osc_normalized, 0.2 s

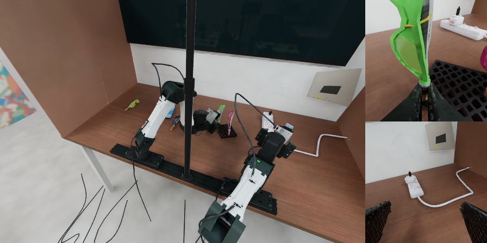R 232 -331 178, 94 -33 -11, -34 -93 -12, 91. L 393 -44 41, 78 -55 -29, -58 -81 -1, 10. Camera -390 -125 675, 72 29 -63, 38 -93 0

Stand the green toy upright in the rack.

[0.000, 0.000, 0.000, 0.000, 0.000, 0.000, -1.00, 0.000, 0.000, 0.000, 0.000, 0.000, 0.000, 1.00]
